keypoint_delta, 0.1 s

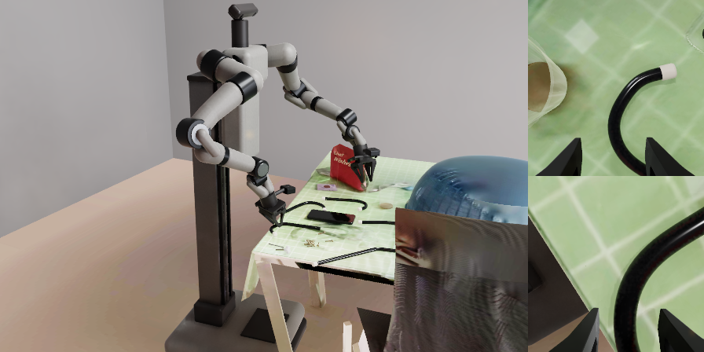R 45 794 1690, 28 94 22, 62 0 -78, 32. L 397 705 1892, 16 87 -46, -95 1 -31, 34. Base. Camera 813, 0 34 94, 100 0 0

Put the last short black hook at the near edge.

R500500500498499505503499497 L500500500496501498504501501 B500500500
